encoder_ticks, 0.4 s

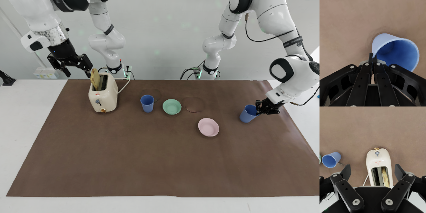R joints 4 -4 -3 -91 1 86 7, 523 -375 360, -2 3 -100, -8 -100 -3, 88. L joints 13 6 -1 -117 -5 121 45, 537 544 86, -4 -10 -99, -44 -89 10, 3. Camera 993 -39 788, -59 1 -81, 1 100 1
2097,2003,2011,1010,2065,3029,2128,88,2197,2119,2037,712,1987,3424,2555,3

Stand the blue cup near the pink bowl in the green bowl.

2097,2003,2011,1010,2065,3029,2128,88,2196,2084,2038,752,1995,3348,2546,0
